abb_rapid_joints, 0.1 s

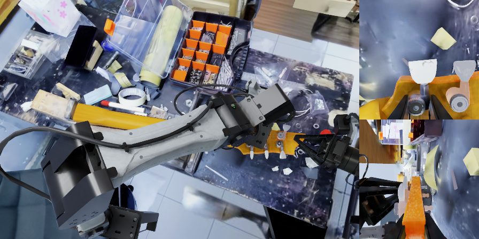R joints 0 96 20 43 -68 53, 283 -155 101, 32 93 -20, 4 -22 -97, 15. L joints -52 110 83 -40 -5 -37, 291 -36 102, 31 -25 -92, -27 -95 17, 20. Camera 70 40 721, 32 16 -93, 20 -97 -10
T_ROB_R: MoveAbsJ [0.0,95.8,20.5,43.0,-68.0,53.4], vmax, fine, tool0;
T_ROB_R: g_MoveTo 15.2;
T_ROB_L: MoveAbsJ [-51.9,110.0,83.3,-40.3,-5.2,-36.9], vmax, fine, tool0;
T_ROB_L: g_MoveTo 19.5;

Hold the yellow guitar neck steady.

T_ROB_R: g_MoveTo 5.7;
T_ROB_L: MoveAbsJ [-51.8,110.4,83.3,-40.0,-4.8,-36.7], vmax, fine, tool0;
T_ROB_L: g_MoveTo 8.4;
